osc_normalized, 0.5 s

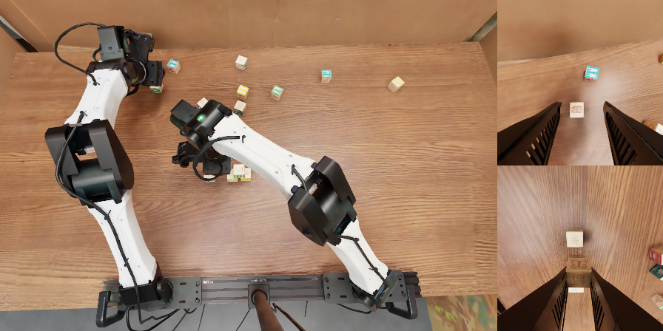R 311 104 84, 2 3 -100, 100 -1 2, 30. L 611 301 93, 63 -12 -77, -18 -98 0, 55. Camera 66 33 790, 32 -1 -95, -3 -100 0

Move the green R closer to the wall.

[0.004, 0.001, -0.007, 0.007, -0.006, 0.000, 0.60, -0.010, 0.000, -0.029, 0.000, 0.011, 0.002, -0.18]
